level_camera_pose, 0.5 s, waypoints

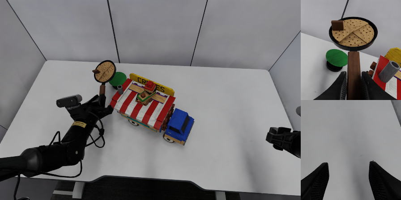R 348 436 190, 14 74 66, 98 1 -22, 47. L -171 500 347, 17 26 95, 92 -38 -6, 17. Camera 695, 0 83 56, 100 0 0
R587609297514574566598501478047 L457625337517526595592462494017

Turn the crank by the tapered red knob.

R588610297515575565597501477048 L462621355538520590591471469000
